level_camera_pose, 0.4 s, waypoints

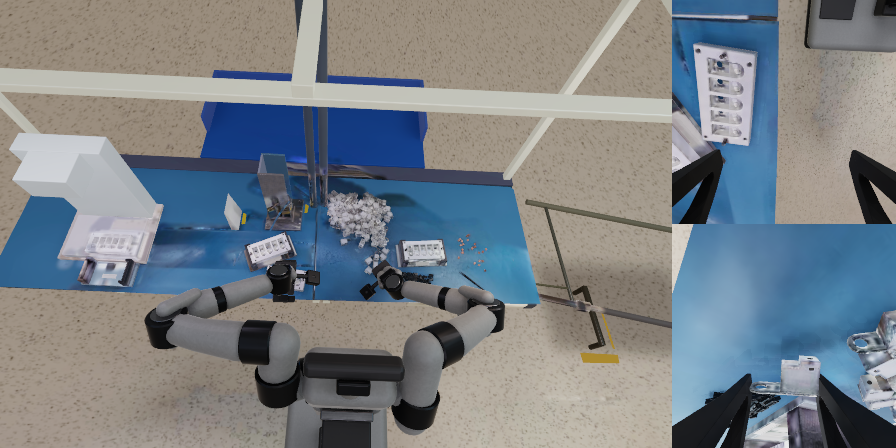R 222 1322 491, 23 95 23, -59 -5 80, 44. L -140 1189 411, -3 100 0, 0 0 -100, 89. Camera 1352, 2 88 48, 100 -2 0
R556830373523595523441495580044 L465797353497600500500500400089

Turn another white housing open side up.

R555829372541582541432497573033
